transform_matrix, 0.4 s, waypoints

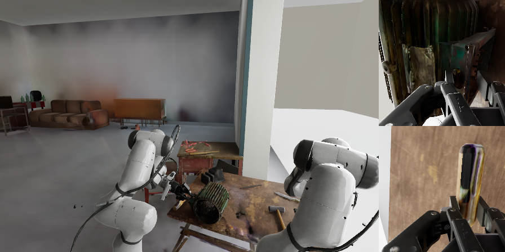R 592 -392 89, 3 -3 -100, -15 99 -3, 28. L 567 274 95, 12 -90 -42, 2 43 -90, 37. Camera -499 -203 840, 89 41 -22, 42 -91 0
right matrix: -0.988 -0.149 0.029 0.592 -0.150 0.988 -0.026 -0.392 -0.025 -0.030 -0.999 0.089; gripper: 0.028
left matrix: -0.993 0.015 0.121 0.567 -0.103 0.427 -0.899 0.274 -0.065 -0.904 -0.422 0.095; gripper: 0.037

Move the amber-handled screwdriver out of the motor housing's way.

right matrix: -0.990 -0.140 0.023 0.594 -0.141 0.990 -0.006 -0.441 -0.022 -0.009 -1.000 0.073; gripper: 0.000
left matrix: -0.992 0.021 0.127 0.570 -0.106 0.420 -0.901 0.272 -0.072 -0.907 -0.414 0.096; gripper: 0.038
